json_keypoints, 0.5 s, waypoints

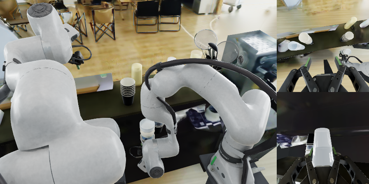R 339 -14 114, 86 -9 -51, 7 100 -5, 71. L 349 360 718, 48 -1 -88, -1 -100 0, 91. Camera -462 205 1209, 76 -15 -63, -18 -98 1
{"right": {"points": [236.0, -3.9, 174.9, 335.6, -59.4, 116.0, 342.0, 31.3, 111.7]}, "left": {"points": [290.6, 361.1, 822.7, 347.9, 304.8, 717.8, 349.3, 415.4, 717.5]}}

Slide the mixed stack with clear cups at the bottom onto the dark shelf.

{"right": {"points": [272.4, 0.9, 144.2, 377.6, -27.6, 87.7, 378.9, 23.6, 87.5]}}
